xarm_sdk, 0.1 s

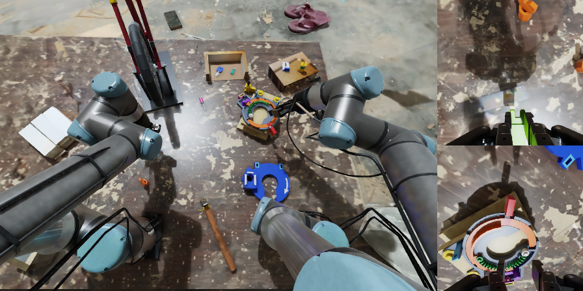R 453 -225 186, 30 39 -87, -58 80 15, 38. L 385 276 87, -5 -3 -100, 4 100 -3, 20. Camera 82 12 780, 36 -3 -93, -1 -100 2
right.set_servo_cartesian([452.5, -224.8, 185.8, 170.0, 27.8, -148.5])
right.set_gripper_position(366)
left.set_servo_cartesian([384.8, 275.9, 86.7, -178.3, -2.5, 177.5])
left.set_gripper_position(190)

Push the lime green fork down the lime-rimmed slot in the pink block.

right.set_servo_cartesian([512.6, -189.2, 243.5, 156.9, 42.4, -150.7])
right.set_gripper_position(368)
left.set_servo_cartesian([399.8, 244.6, 184.7, -171.9, -7.7, 164.1])
left.set_gripper_position(0)
